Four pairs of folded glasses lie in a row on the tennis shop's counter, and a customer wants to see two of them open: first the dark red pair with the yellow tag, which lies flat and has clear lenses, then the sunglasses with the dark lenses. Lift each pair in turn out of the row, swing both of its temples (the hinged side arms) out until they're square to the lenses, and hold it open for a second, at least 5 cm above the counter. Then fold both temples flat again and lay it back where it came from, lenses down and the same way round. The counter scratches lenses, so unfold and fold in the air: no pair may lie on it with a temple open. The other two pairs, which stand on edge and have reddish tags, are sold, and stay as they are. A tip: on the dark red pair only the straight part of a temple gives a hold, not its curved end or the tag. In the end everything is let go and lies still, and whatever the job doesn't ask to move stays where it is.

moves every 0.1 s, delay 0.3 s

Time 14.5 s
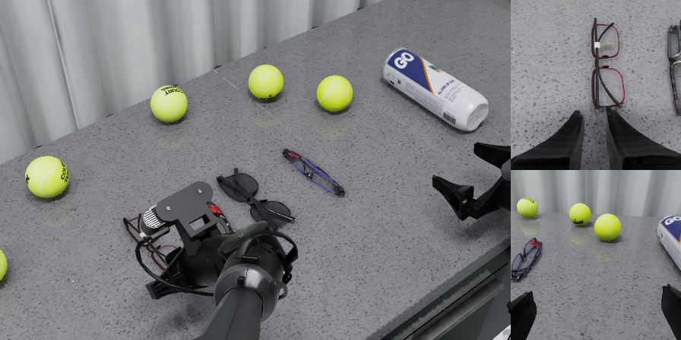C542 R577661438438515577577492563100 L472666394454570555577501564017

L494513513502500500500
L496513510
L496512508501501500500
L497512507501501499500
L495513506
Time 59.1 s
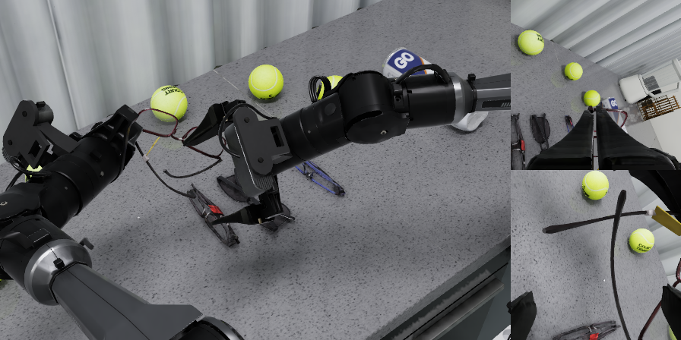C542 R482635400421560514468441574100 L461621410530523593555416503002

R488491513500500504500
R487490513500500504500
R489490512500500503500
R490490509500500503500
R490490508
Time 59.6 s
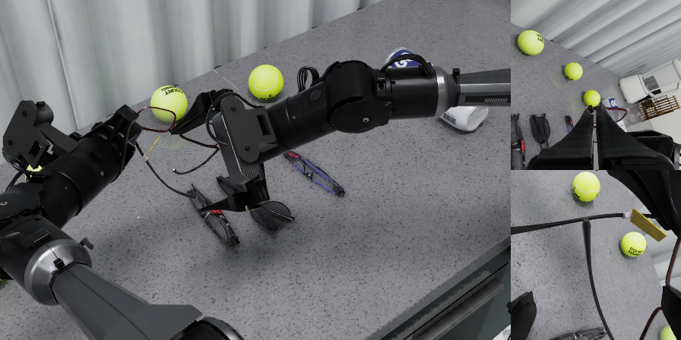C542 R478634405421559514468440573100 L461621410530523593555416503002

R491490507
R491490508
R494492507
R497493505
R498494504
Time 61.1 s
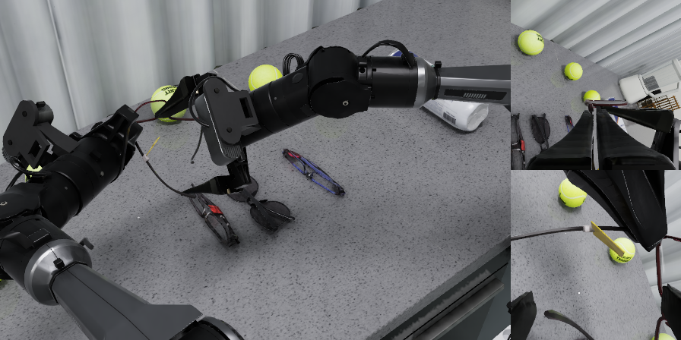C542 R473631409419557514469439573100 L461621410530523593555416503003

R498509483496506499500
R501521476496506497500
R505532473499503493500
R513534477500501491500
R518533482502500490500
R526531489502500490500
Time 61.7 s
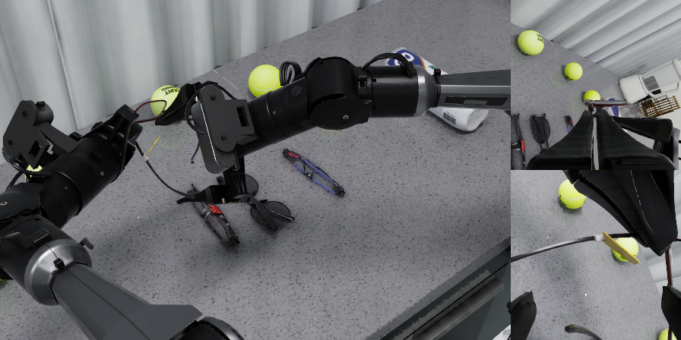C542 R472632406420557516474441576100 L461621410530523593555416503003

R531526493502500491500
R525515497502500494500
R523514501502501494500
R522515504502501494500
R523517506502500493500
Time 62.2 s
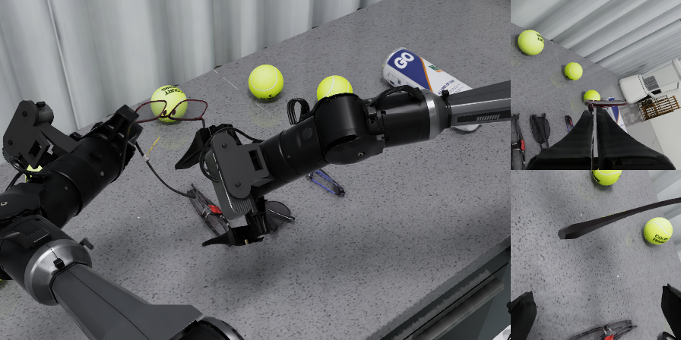C542 R480644399427566516467445576100 L461621410530523593555416503003

R518514505502500494500
R515513507502500495500
R514513507502500495500
R513513507502500495500
R511512506501500496500
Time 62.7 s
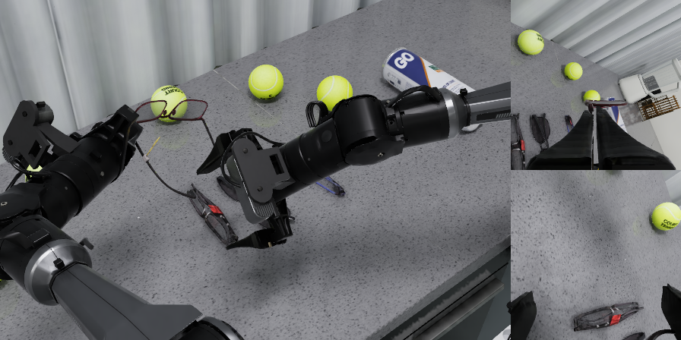C542 R487647401430569517465446576100 L461621410530523593555416503003

R510512504501500496500
R509512504501500497500
R509512504501500497500
R508511504
R506510503
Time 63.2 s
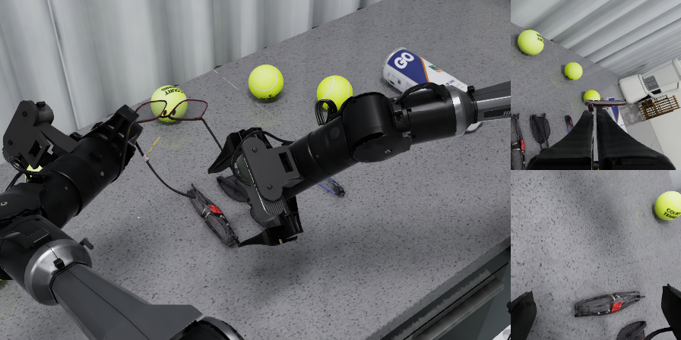C542 R490648403432571517464446576100 L461621410530523593555416503003

R505509501
R504508500
R504508500
R504509500
R503507500
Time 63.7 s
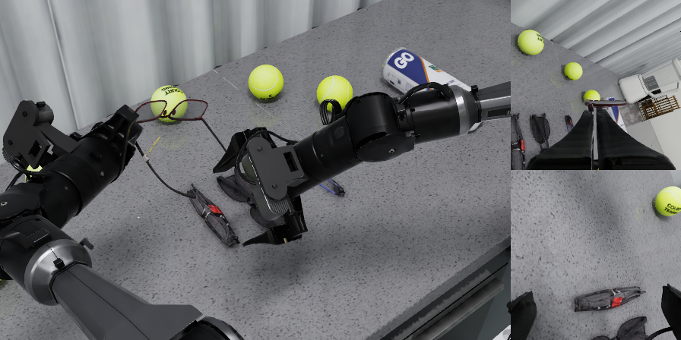C542 R492649404432571517464446576100 L461621410530523593555416503003

R502505500
R501503500
R501503500
R501503500
R501503500
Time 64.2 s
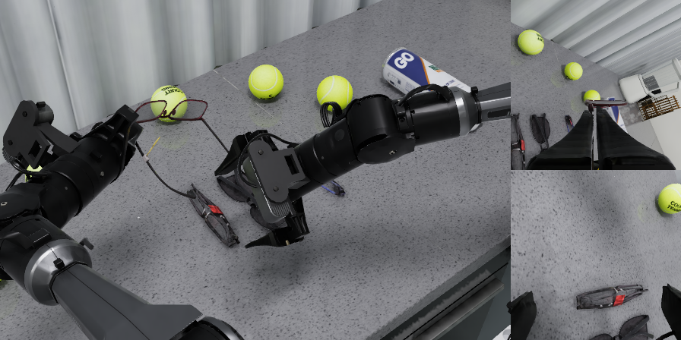C542 R492650404433572517463447576100 L461621410530523593555416503003

R501503500
R501502500
R501502500
hold
hold
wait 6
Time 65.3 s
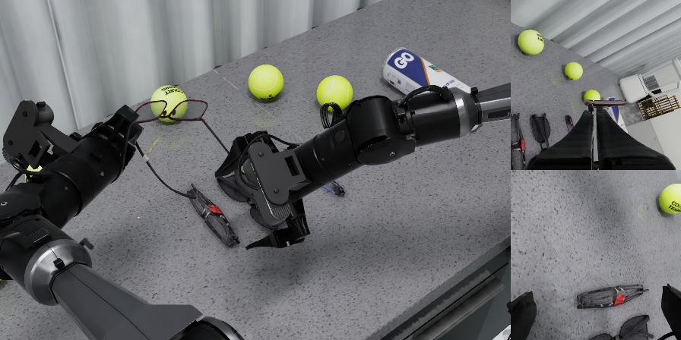C542 R492651404433572518462446576100 L461621410530523593555416503003

hold
hold
hold
R507489499
R513478499
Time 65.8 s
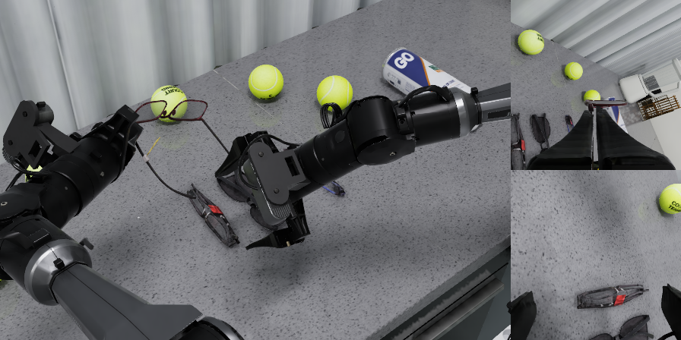C542 R492651404433572518462446576100 L461621410530523593555416503002

R518471500
R517467499
R518478508500498503500
R520491518500498504500
R514498518501498503500
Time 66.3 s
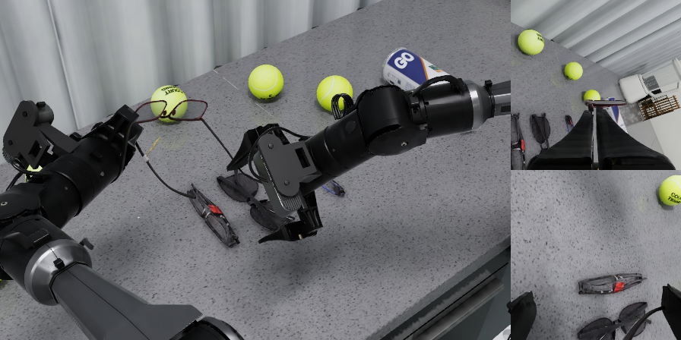C542 R497647405436574519462448576100 L461621410530523593555416503002

R509503517501498503500
R506504516500497504500
R497507511500497505500
R487509505500498505500
R476515499500498505500
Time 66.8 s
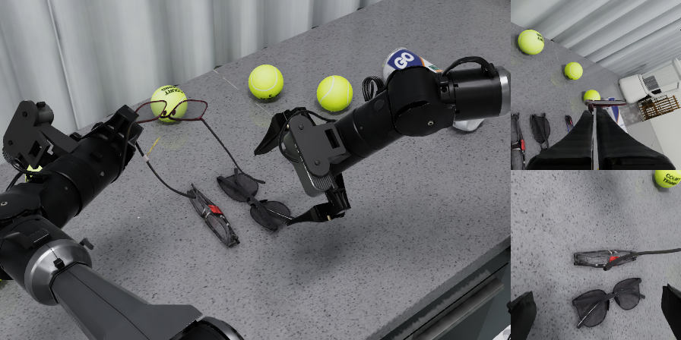C542 R506647411437575519462448577100 L461621410530523593555416503003

R470523498500499504500
R472517496500499504500
R477505492500498504500
R475489481500498505500
R470478473500498506500
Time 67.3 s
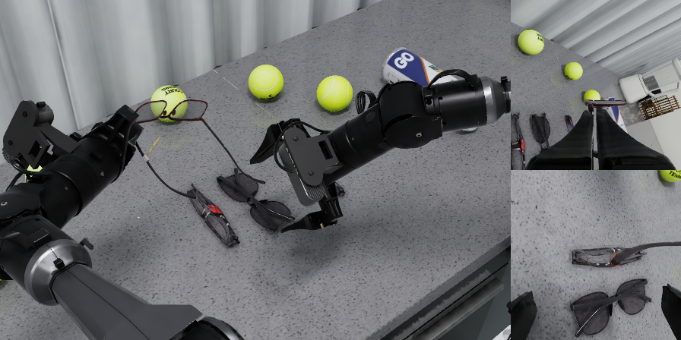C542 R503655414436574519462448576100 L461621410530523593555416503003

R475479476500499506500
R470476479500499508500
R463473481500499511500
R454466485499499513500
R451462491499498515500
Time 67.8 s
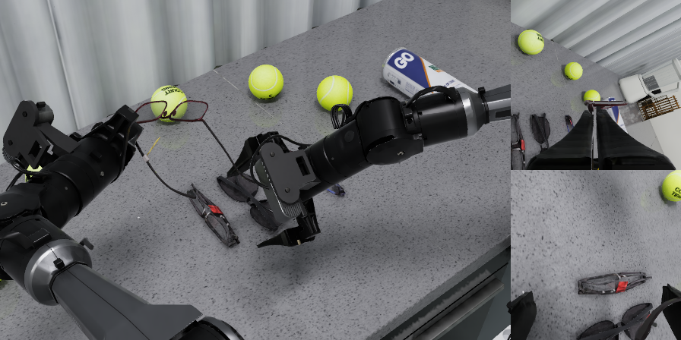C542 R495653407434572518463447576100 L461621410530523593555416503003

R453462501499498515500
R455462508500498516500
R466467511500498513500
R477471509500498510500
R484474506500498508500
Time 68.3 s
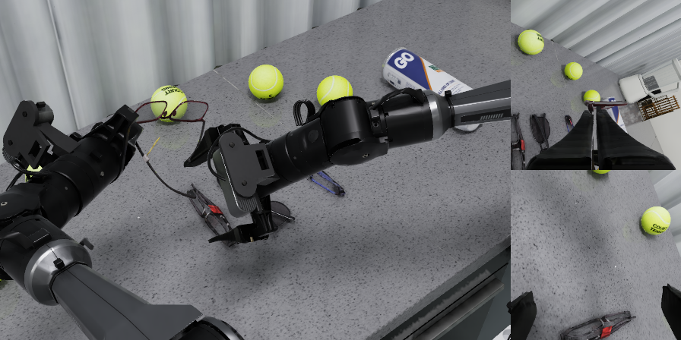C542 R480646404426565518470444577100 L461621410530523593555416503003

R487475504500498507500
R489476505501498506500
R490476505501498506500
R491477505501498506500
R492478503500498506500
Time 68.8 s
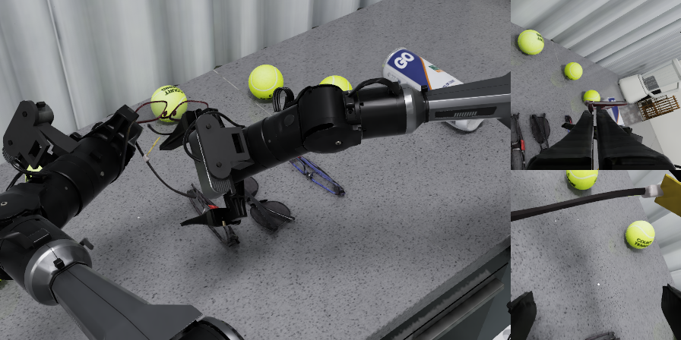C542 R472642407423561518473443578100 L461621410530523593555416503003

R494479501500498506500
R495480500500498506500
R496479500500499507500
R496479500500499507500
R496479500500499507500
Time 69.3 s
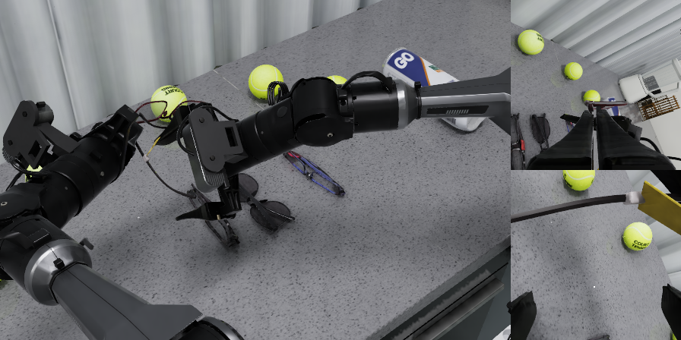C542 R471642409423562518472443577100 L461621410530523593555416503003

R496480500500499506500
R497483499500499505500
R498488499500499504500
R499492499
R500494500
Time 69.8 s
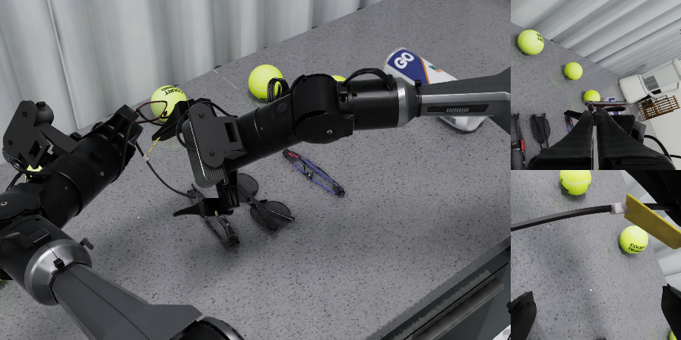C542 R470640409422560517473443577100 L461621410530523593555416503003

R500496500
R500498500
hold
hold
R508494497
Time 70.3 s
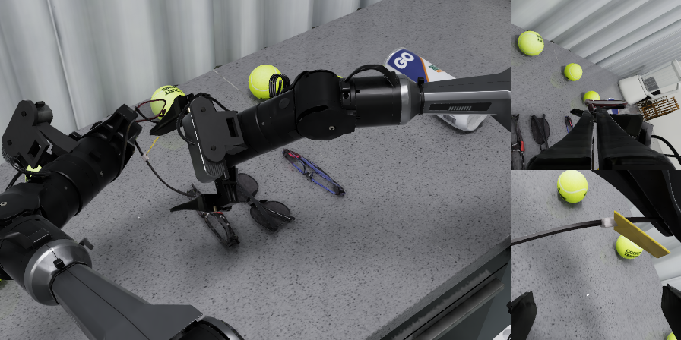C542 R470638409420558517474442577100 L460620410529522593554416503003

R515489493
R524477494
R529470496
R529473498501500497500
R525479497500500496500
R515493511500500495500
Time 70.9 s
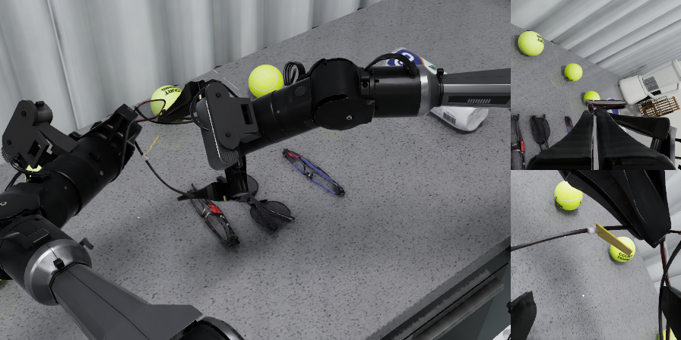C542 R474630408418555517476441577100 L460620410529522593555416503003

R506505526500500495500
R501512534500500494500
R499515536499499494500
R497515535498499495500
R488529522498499495500
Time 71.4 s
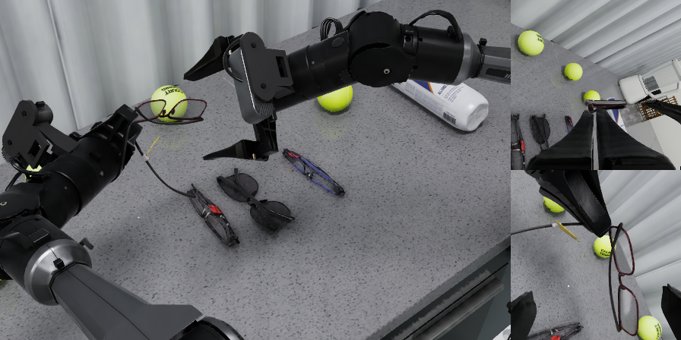C542 R482618414417553518478440577100 L460620410529522593555416503003

R479541508498498495500
R477552497497498495500
R480558495497499495500
R496552484497499496500
R510542472497499496500
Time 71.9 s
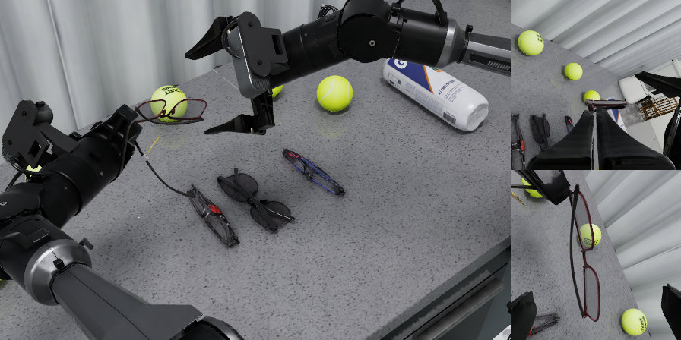C542 R481619425417553519478439576100 L460620410530522593555416503003

R517531470497499497500
R518520465498499498500
R517518461498499497500
R516522458497499495500
R511520455497499494500
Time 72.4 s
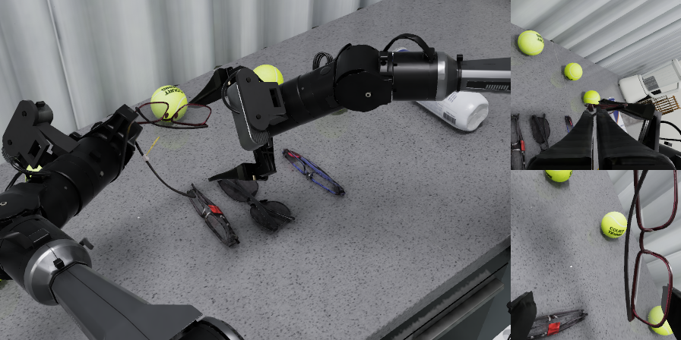C542 R482635419419556517475441576100 L461620410530522593555416503003

R507519454498499494500
R505518455499500493500
R504519470500500493500
R500516476500501493500
R496512479501501493500
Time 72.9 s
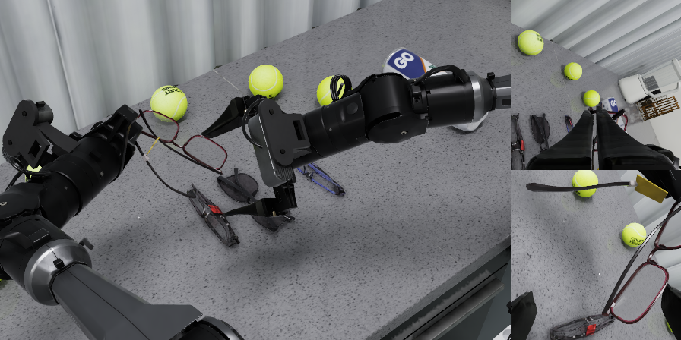C542 R487635402419556515474442577100 L461620410530522593555416503003

R493512478501501492500
R493515479502501492500
R495518484502501492500
R495518488502501493500
R495518491503501493500
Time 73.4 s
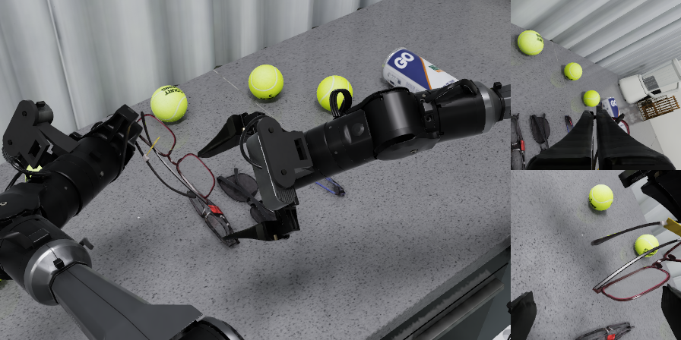C542 R487633392419557513473444578100 L461620410530522593555416503003

R495517492503501493500
R495517493503501493500
R495516493503501493500
R495516493503501494500
R497517494503501494500
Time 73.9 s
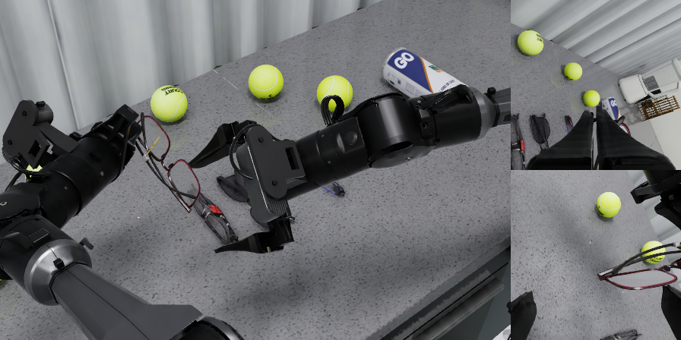C542 R485632387420558512471445578100 L461620410530522593555416503003

R498518496503501494500
R499517496503501495500
R499517496503500495500
R499517496503500495500
R499517497504500495500
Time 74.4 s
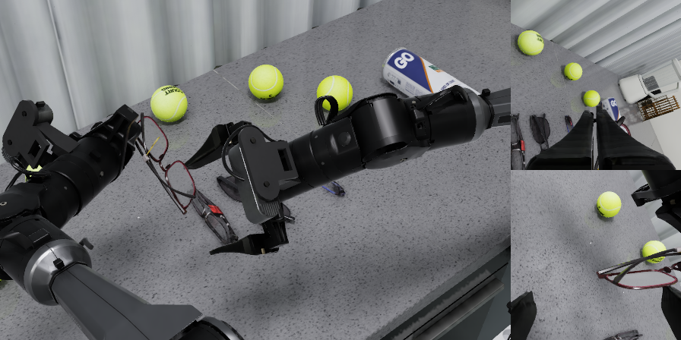C542 R483632386421560513471445579100 L461620410530522593555416503003

R499514498503500496500
R500509500502500497500
R500504501
R501502502
R501501502
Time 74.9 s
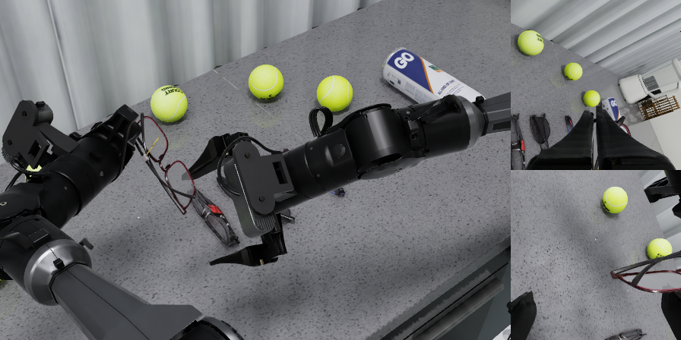C542 R483635384423562513469444577100 L461620410530522593555416503002

hold
hold
R504498502498504501500
R507496504496507502500
R512496507492513503500
R516496511489517504500
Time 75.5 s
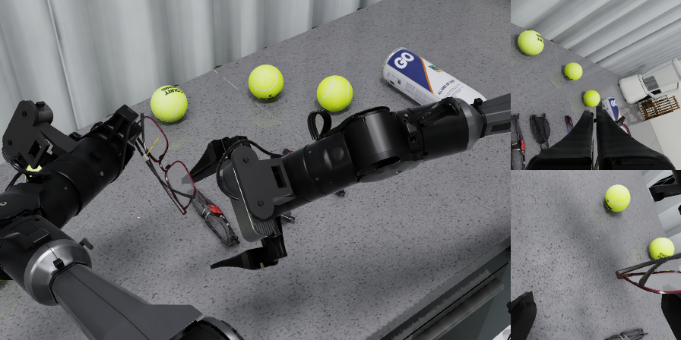C542 R483636384423562514468444577100 L461621410530522593555416503002

R517500515488520505500
R516505517488521505500
R515511519488521504500 L498505502496499503498
R515516521488521504500 L496510504493498505499
R513516520491519503460 L495513505491497507498
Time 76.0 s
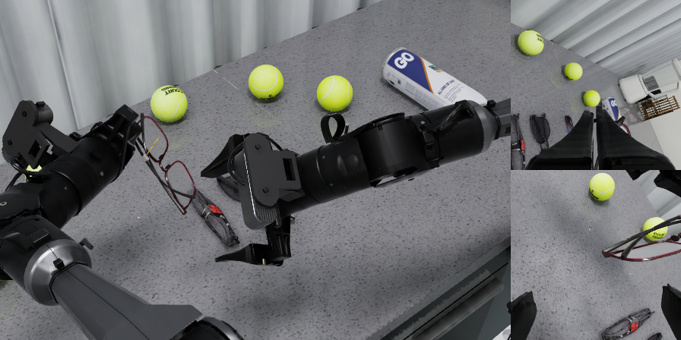C542 R487635386424561521486453587100 L461621410530522593555416503002

R512514518493516502460 L493513506490496508498
R511512517495513501460 L492514507490496509498
R511512517496513501460 L490515507490495509498
R510512518496513501466 L488516508490495510498
R511513519497513501483 L486517509490494510498
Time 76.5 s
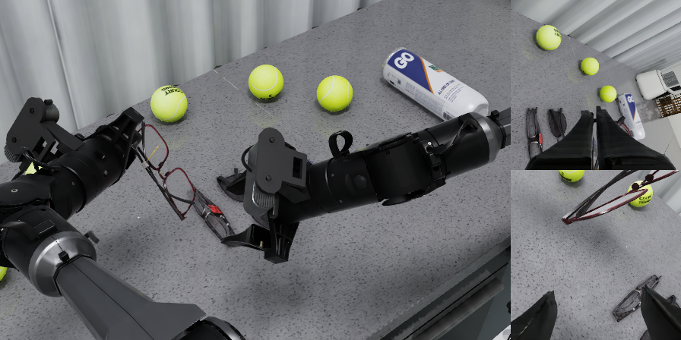C542 R491641391427561530509465593066 L460624411526532591559420511003

R511513519497513500495 L484517510490494510498
R512513521497514500500 L483517510491493510498
R512513522497514500500 L483517510491493511498
R512515523497515500500 L482516511492493512498
R513515524498515500500 L480516511492493513498
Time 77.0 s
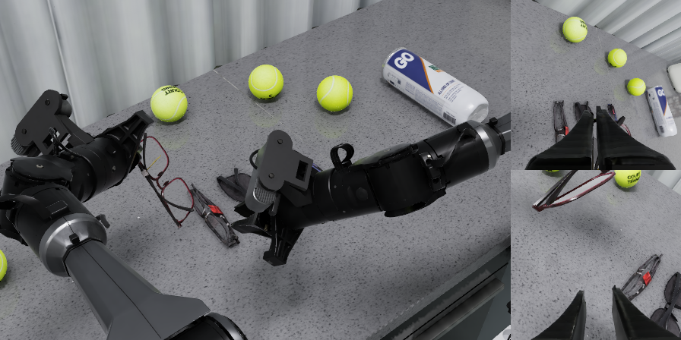C542 R494645394430563534522474594019 L459630412520547586567430523003

R513515524498515500500 L479514512493493514498
R516520527497518501500 L476520515490492517498
R518524531495521501500 L473526519488491521498
R521526533494524502500 L473531522487491522498
R521526533494524502500 L473533523487491522498
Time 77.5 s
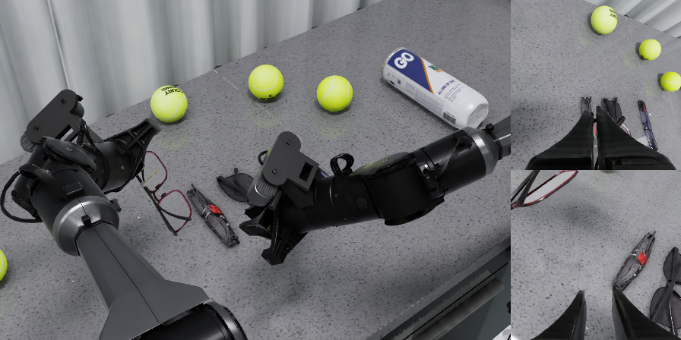C542 R497651398434565538538484591018 L457639415510562577574443536003

R517518527497519501500 L476519518493493518498
R517517527498518500500 L478517517493494518498
R518518527498518500500 L479515518494495519498
R518518527499517500500 L480512518495496518498
R517516526500517499500 L482512515495497518498
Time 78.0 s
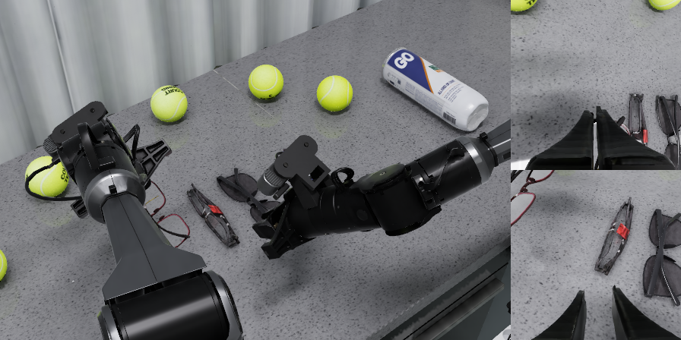C542 R501658404440567543558499582018 L454655419495579561579466551003

R515514524501515499500 L482508513496498517498
R515513523502514498500 L483503512498498516498
R515513522503512498500 L483499512499499515498
R514512521503511497500 L484496512500500515498
R514510521504510497500 L484493512501501514498
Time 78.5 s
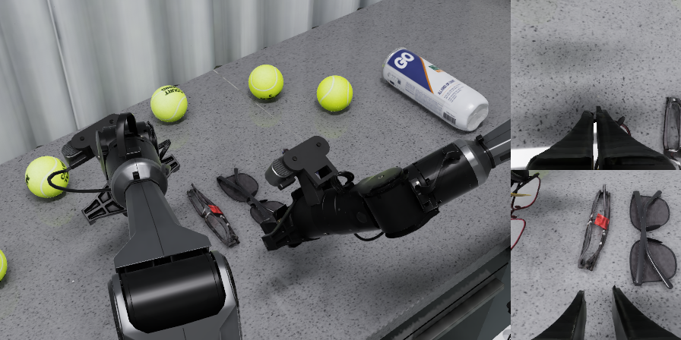C542 R504663408444569547571510570018 L453668422482587545579485560003

R512509519505508496500 L484490511503502513498
R513510519504509496500 L485489510503502513498
R513510520504510496500 L485490509502502512498
R514511521504511497500 L486491509502501512498
R515511520504510496500 L486490509502502512498
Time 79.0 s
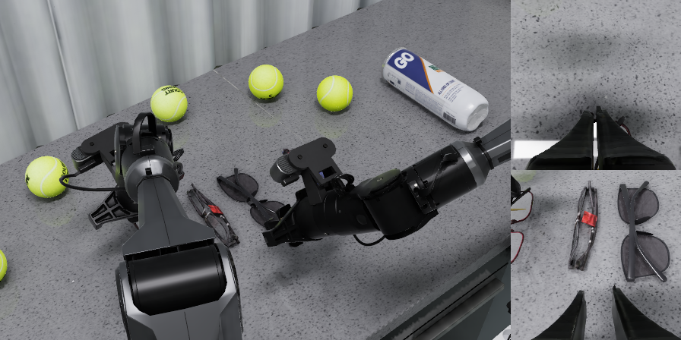C542 R506664409446569548575515564018 L452673423477589539577492563003

R514510519505509496500 L486487509503502512498
R513508518506507495500 L485484510504503512498
R512507518506506495500 L484483510505503511498
R512507518507506494500 L484482510505504511498
R512507517507505494500 L484483510505504511498
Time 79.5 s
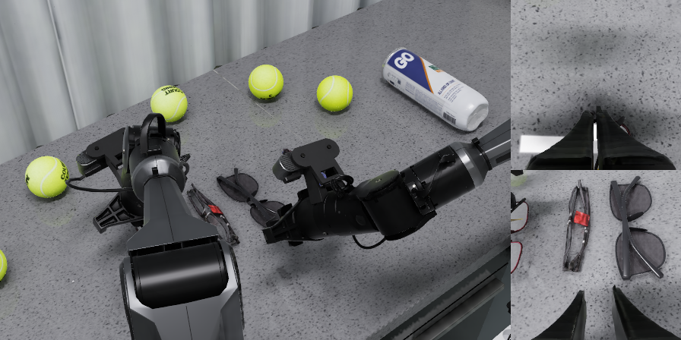C542 R506666410447570548578518560018 L453675422475590535576496565003

R510505514506505495500 L485484509505504510498
R507503510504503497500 L488487506503503508498
R504501506 L491490503502502506498
R502500503 L494493501501501504498
L497496500
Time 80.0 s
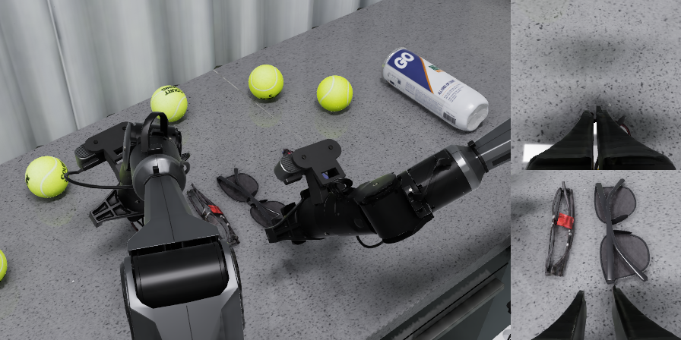C542 R509667413451570553581513557018 L451674424472588537577498564003

L499497500
L500498499
L500499499
hold
hold
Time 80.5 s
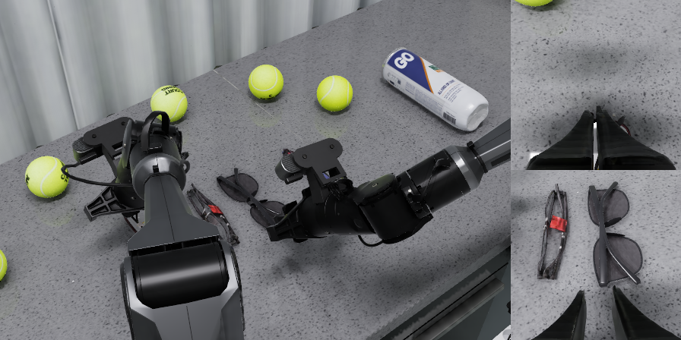C542 R510667415453569555582511556018 L449672425468586539578501563003

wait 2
L500507500498500500498
L500514500497500499498
L500517500496500499498
L500521500495500499498
L500520500496500499498
L500516500496500499498
L500512500
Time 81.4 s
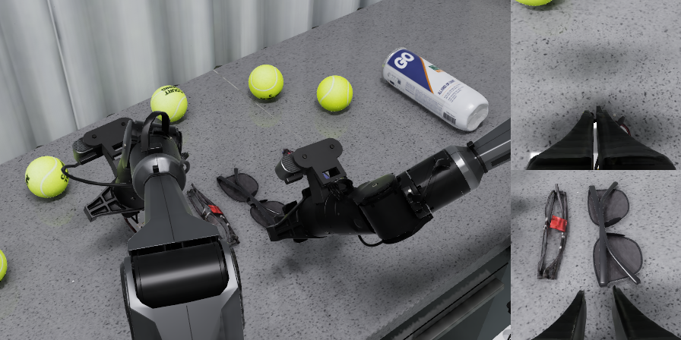C542 R510667415453569555582511556018 L449673425468587538578501562003

L500510499
L500508499498500499516
L500507499498500499516
L501507500499500499511
L500506500
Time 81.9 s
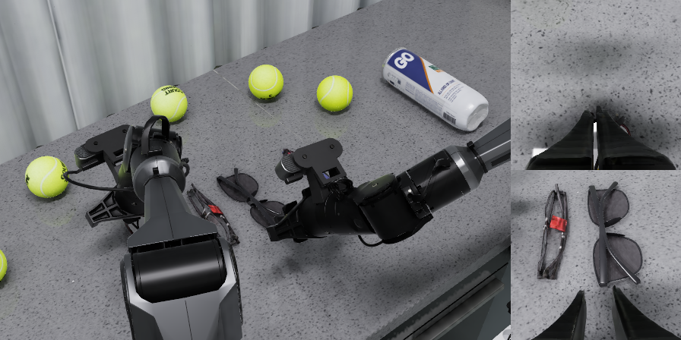C542 R510667415453569555582511556018 L449676425468588536578502562003

L500500499500499500500
L500494499501499500500
L502485498502503501500
L504478497502507502500
L512466490503514503500
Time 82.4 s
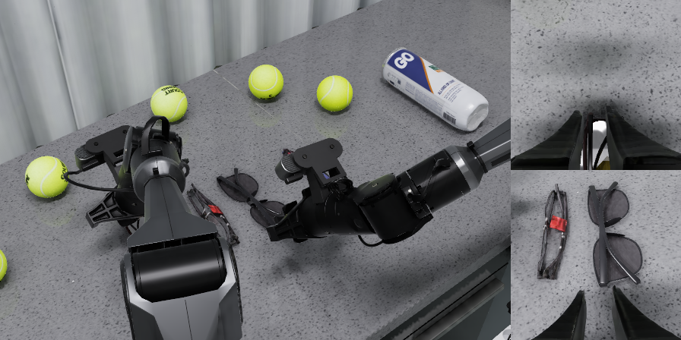C542 R510667415453569555582511556018 L449676425468588536578502562017

L520458483503519504500
L528456476502522505540
L534457473502523505540
L539462470501523505540
L544466468500524504540
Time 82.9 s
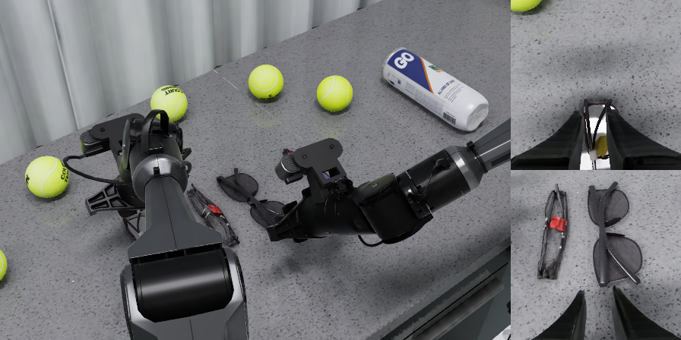C542 R510667415453569555582511556018 L453666422472586543587504549025

L545469468501524504535
L544471469501524503518
L543473471501524503500
L543474472501524503500
L542476473501524503500
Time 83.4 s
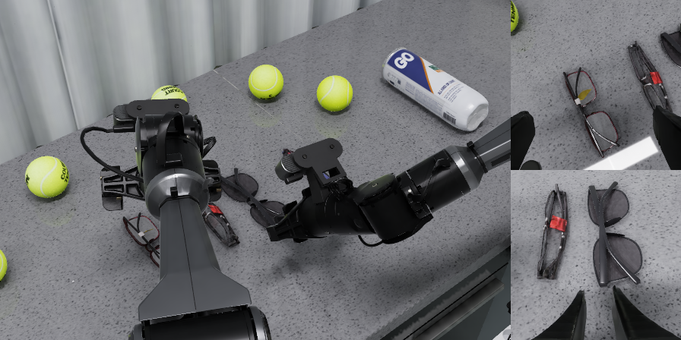C542 R510667415453569555582511556018 L465650410480583552597510522095

L541476475501524503500
L534482481501520502500
L529487487501516501500
L519494496500510499500
L513500502500505498500
